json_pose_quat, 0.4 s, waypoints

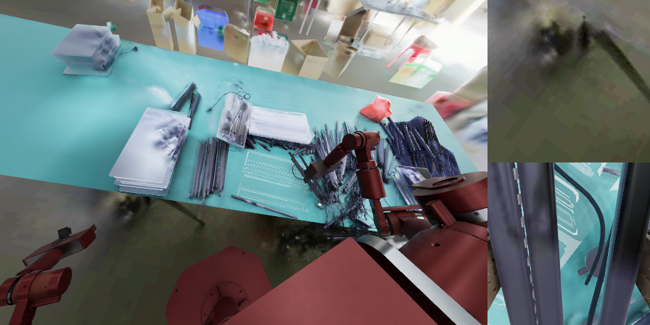R 351 -567 73, 0 1 -100, -8 -100 -1, 55. L 550 395 -26, 61 -1 -79, 1 -100 2, 74. Base. Head -28 60. Camera 218 -37 742, 42 -34 -84, -44 -89 13
{"right": {"position": [0.351, -0.567, 0.073], "rotation": [0.004, -0.999, 0.038, 0.000], "gripper": 0.055}, "left": {"position": [0.550, 0.395, -0.026], "rotation": [0.009, 0.947, 0.006, 0.321], "gripper": 0.074}, "base": [0.000, 0.000, 0.000], "head": [-0.488, 1.048]}

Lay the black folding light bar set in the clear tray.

{"right": {"position": [0.352, -0.566, 0.076], "rotation": [0.003, -1.000, 0.030, -0.002], "gripper": 0.014}, "left": {"rotation": [0.008, 0.947, 0.006, 0.321]}, "head": [-0.487, 1.047]}
